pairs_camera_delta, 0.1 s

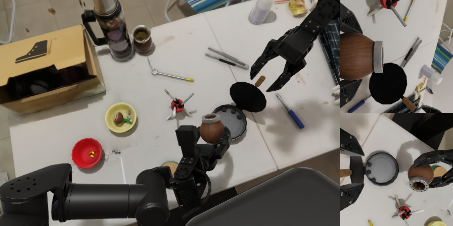R 262 -93 666, -26 55 79, -72 -65 22, 51. L 137 52 727, 40 -51 76, 88 -2 -48, 80. Camera 862, 0 -31 -95

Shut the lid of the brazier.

R: position x=+13 y=-17 z=-2 rotation rx=+0.9 ry=-0.2 rz=-1.0 grip=-1 | L: position x=+12 y=-1 z=+4 rotation rx=-2.6 ry=+0.7 rz=-1.8 grip=-41
